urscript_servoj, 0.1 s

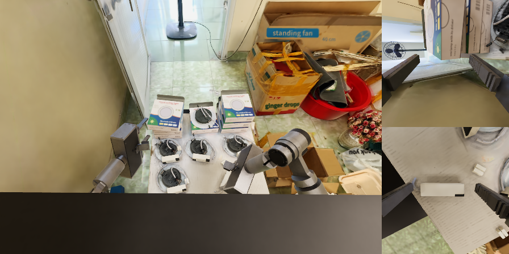R joints 114 -84 -119 -103 26 106 -24, 357 -130 51, 14 23 -96, 88 -48 1, 92. L joints -64 -89 142 -122 58 49 45, 505 175 158, 88 -22 -42, -42 4 -91, 71. Torso joints 466. Base. Head 0 57. Camera 145 -2 740, 54 1 -84, 1 -100 -1
servoj([1.9950, -1.4723, -2.0778, -1.7925, 0.4479, 1.8533, -0.4104]) # right
rq_move(1) # right
servoj([-1.1198, -1.5473, 2.4768, -2.1279, 1.0106, 0.8485, 0.7844]) # left
rq_move(59) # left
set_torso([0.466])
set_base([0.000, 0.000, 0.0000])
set_head([-0.0001, 0.9974])

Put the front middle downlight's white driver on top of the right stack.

servoj([1.9729, -1.4581, -2.0947, -1.7478, 0.4485, 1.7875, -0.4299]) # right
rq_move(0) # right
rq_move(62) # left
